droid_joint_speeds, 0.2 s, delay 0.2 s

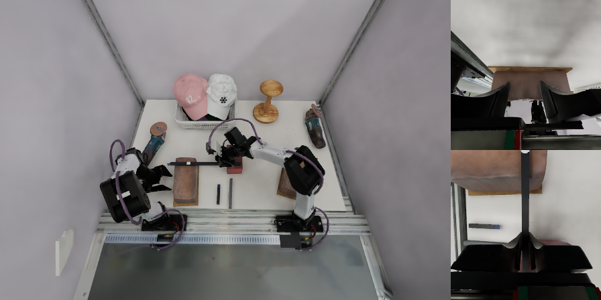R joints 44 107 73 -22 -32 -38, 267 54 78, -3 71 -71, 100 4 0, 14. L joints 26 81 44 -63 16 -68, 176 305 57, -2 -33 -95, 99 9 -5, 66. Camera -178 15 964, 51 2 -86, 1 -100 -1

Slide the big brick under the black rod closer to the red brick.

[0.00, 0.00, 0.00, 0.00, 0.00, 0.00, 1.00, -0.17, -0.05, -0.06, 0.01, 0.12, -0.14, 0.23]
